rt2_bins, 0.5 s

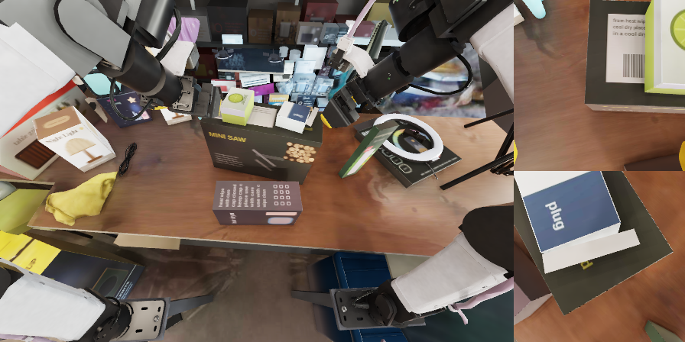R 387 -207 303, 34 37 -87, 71 -71 -3, 94. L 400 127 305, 57 -15 -81, -24 -97 1, 94. Camera 52 -4 562, 55 -4 -84, -4 -100 2

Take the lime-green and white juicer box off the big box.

0 145 154 123 131 123 160 0 149 90 124 126 116 121 0
